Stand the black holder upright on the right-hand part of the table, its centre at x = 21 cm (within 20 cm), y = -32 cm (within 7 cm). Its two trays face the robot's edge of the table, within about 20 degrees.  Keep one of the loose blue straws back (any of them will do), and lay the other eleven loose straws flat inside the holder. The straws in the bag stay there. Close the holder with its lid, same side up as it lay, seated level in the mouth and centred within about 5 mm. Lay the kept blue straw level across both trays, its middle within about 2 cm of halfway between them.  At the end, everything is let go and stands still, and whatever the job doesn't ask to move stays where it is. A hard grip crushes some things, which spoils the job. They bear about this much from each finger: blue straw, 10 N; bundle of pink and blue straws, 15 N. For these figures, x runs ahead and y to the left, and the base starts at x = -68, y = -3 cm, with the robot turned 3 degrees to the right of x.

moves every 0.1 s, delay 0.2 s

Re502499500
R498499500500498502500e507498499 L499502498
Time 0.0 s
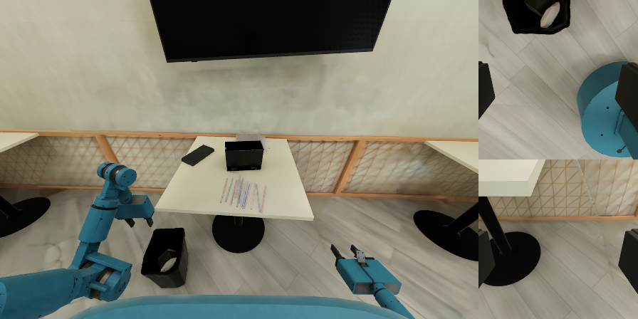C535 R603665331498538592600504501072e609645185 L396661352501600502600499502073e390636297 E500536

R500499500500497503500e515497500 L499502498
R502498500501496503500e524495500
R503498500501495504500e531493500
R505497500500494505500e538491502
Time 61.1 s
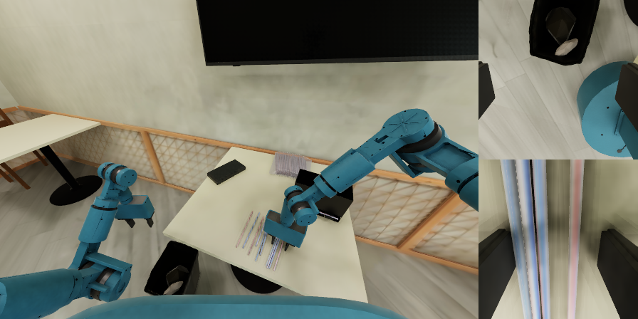C535 R542671341500600500588500453047e592539335 L395661356501600502600499502073e389636301 E500536

R502500499500500500495
R502500499
R502500499
R502499499
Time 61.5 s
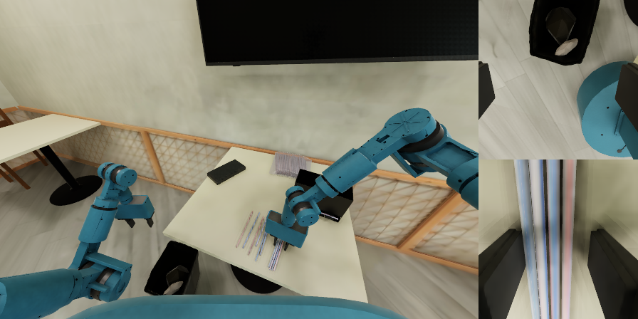C535 R543671340500600500588500453036e593539335 L395661356501600502600499502073e389636301 E500536

R502499499500501500487
R502500499500501500487
R502500499500500500495
R502500499
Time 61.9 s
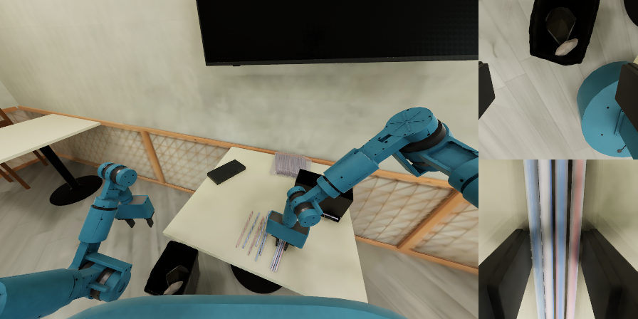C535 R544671340500600500588500453027e594538334 L395661356501600502600499502073e389636301 E500536

R502499499
R502499499
hold
hold
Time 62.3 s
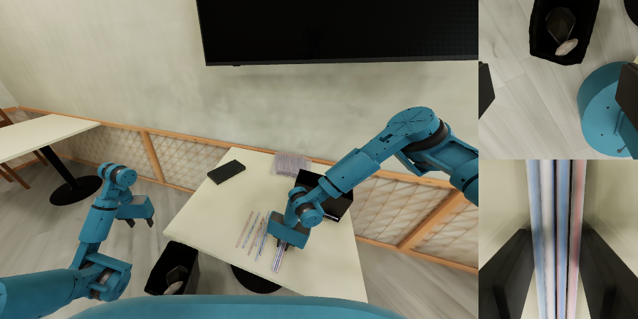C535 R545671339500600500588500453025e594538334 L395661356501600502600499502073e389636301 E500536

hold
hold
R500500500500500500506
R500501500500500500506
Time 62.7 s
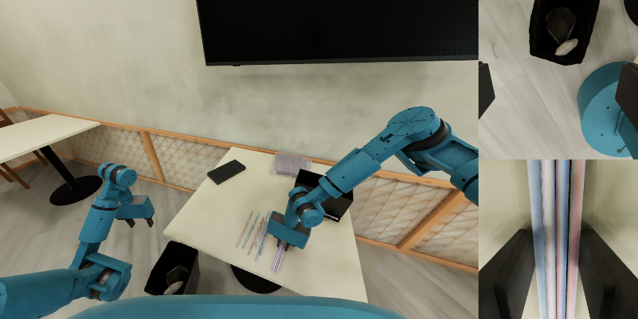C535 R545671339500600500588500453025e594538334 L395661356501600502600499502073e389636301 E500536

R500501500500500500495
R500500500500500500493
hold
hold
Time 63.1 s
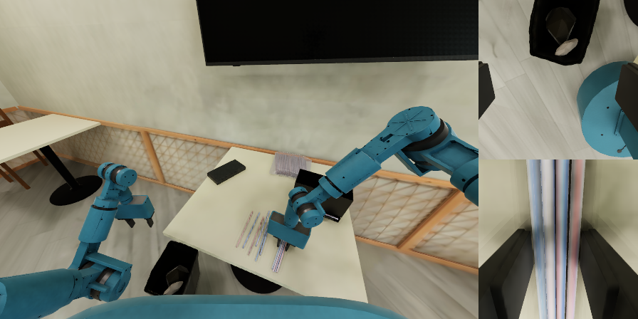C535 R545671339500600501588500453026e594538334 L395661356501600502600499502073e389636301 E500536

hold
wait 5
R500500500500500500507
R500500500500500500507
hold
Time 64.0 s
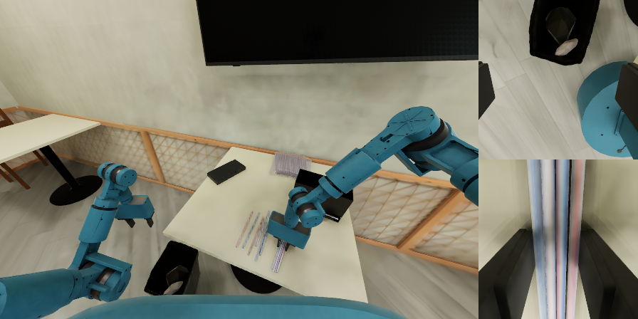C535 R545671339500600501588500453025e594538334 L395661356501600502600499502073e389636301 E500536

hold
hold
hold
R500500500500500500492
R500500500500500500492
